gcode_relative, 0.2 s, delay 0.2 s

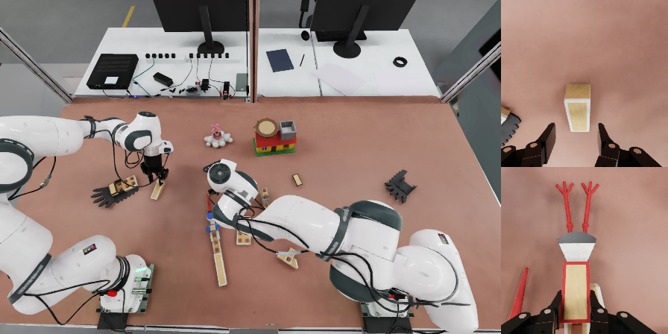R 357 136 95, 22 11 -97, 47 -88 1, 32. L 402 475 65, -47 15 -87, -30 -95 0, 50. Camera 1 -1 1046, 44 1 -90, 1 -100 -1

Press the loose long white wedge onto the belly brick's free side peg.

T1 G91 G1 X0.4 Y0.6 Z-0.6 A0.0 B-0.1 C0.1 S0.4
T2 G91 G1 X-9.1 Y3.4 Z-17.5 A0.0 B0.0 C0.0 S50.6
